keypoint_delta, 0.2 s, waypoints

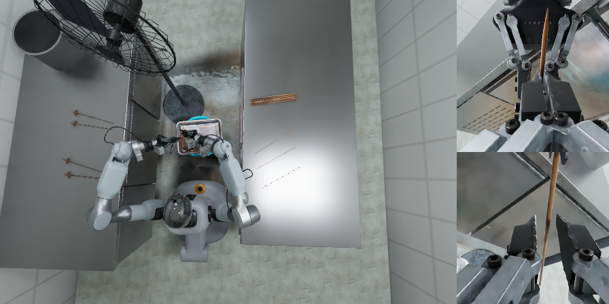R -280 1171 254, -84 36 41, 2 -72 69, 15. L -275 1125 206, 90 31 29, -2 72 -69, 2. Camera 2109, 0 99 11, 100 0 0

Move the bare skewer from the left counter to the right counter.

R500500500499489511498511490 L501500501500498502500504496
